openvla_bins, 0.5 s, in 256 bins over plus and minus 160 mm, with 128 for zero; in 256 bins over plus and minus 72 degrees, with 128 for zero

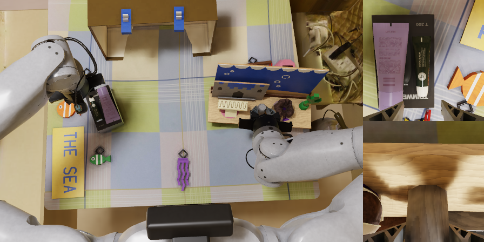R 231 -36 1059, 6 -53 84, -100 -7 3, 26. L -263 -67 994, 0 21 98, -93 36 -7, 26. Camera 1116, 0 -22 -98

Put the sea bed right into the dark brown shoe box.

73 89 150 132 134 126 0 128 128 128 128 128 128 79
